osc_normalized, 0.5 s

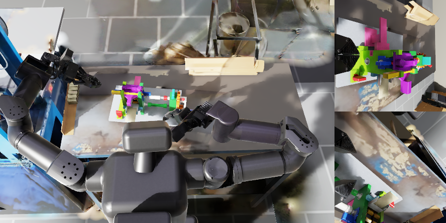R 290 -85 167, 32 48 -82, 60 56 57, 48. L 510 247 169, -10 -81 -57, -99 12 0, 0. Camera -323 -65 1276, 52 -1 -85, -2 -100 0

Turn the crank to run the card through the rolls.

[0.103, -0.274, -0.051, 0.247, -0.015, -0.241, 0.10, 0.000, 0.000, 0.000, 0.000, 0.000, 0.000, 1.00]
